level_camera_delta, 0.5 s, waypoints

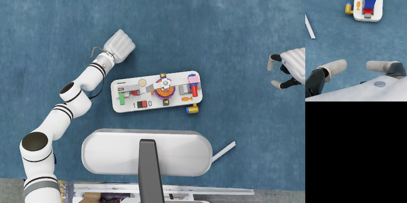R 346 901 216, -49 86 -10, -19 1 98, 30, tips -2 93 126, -16 119 151, -14 79 81, -30 80 71, -46 83 61. L -115 1104 343, -1 100 0, 64 1 77, 28, tips 0 90 124, 20 117 147, 18 80 82, 34 81 71, 54 79 71. Camera 1120, 0 99 15, 100 0 0

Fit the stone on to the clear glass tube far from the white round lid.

R458488491506489503515t499498503i500504501l500500500 L502464497500499499472
